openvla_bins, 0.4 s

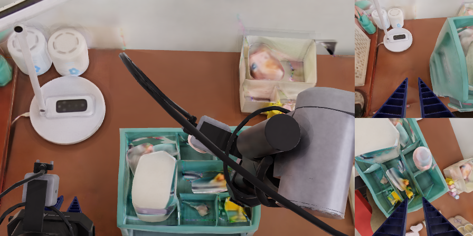R 100 77 754, -21 14 97, 43 -88 22, 29. L -180 135 789, 4 -39 92, 100 6 -2, 21. Camera 1008, 0 -42 -91

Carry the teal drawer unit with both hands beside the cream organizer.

134 129 128 151 130 184 68 145 129 118 122 128 128 51
